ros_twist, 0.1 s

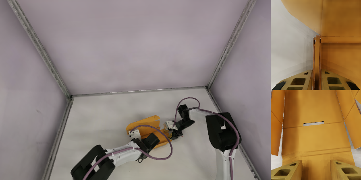R 352 -138 15, -15 72 -67, 98 19 -2, 32. L 295 66 38, 55 17 -82, 29 -96 -1, 7. Camera -41 63 884, 68 -2 -73, -7 -100 -3

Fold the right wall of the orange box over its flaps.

right_twist: {linear: {x: 0.022, y: -0.118, z: 0.046}, angular: {x: 0.00, y: 0.00, z: 0.00}}
right_gripper: {position: 0.032}
left_twist: {linear: {x: 0.000, y: 0.000, z: 0.000}, angular: {x: 0.00, y: 0.00, z: 0.00}}
left_gripper: {position: 0.002}
